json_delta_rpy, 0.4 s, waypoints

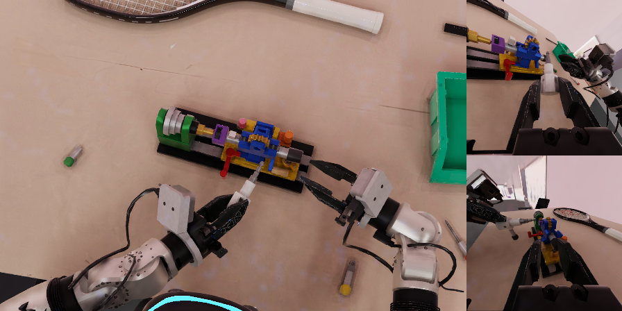R 315 -87 105, 33 94 -7, 94 -33 2, 25. L 246 14 112, 79 -56 -25, -33 -73 60, 26. Camera 81 -19 936, 27 6 -96, 22 -98 0

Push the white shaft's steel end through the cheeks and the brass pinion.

{"right": {"position": {"x": 0.2, "y": 0.1, "z": 0.1}, "rotation": {"roll": 0.5, "pitch": 0.3, "yaw": 0.2}}, "left": {"position": {"x": 1.4, "y": -2.6, "z": -8.3}, "rotation": {"roll": 8.8, "pitch": 6.2, "yaw": 15.1}, "grip": 0.00}}
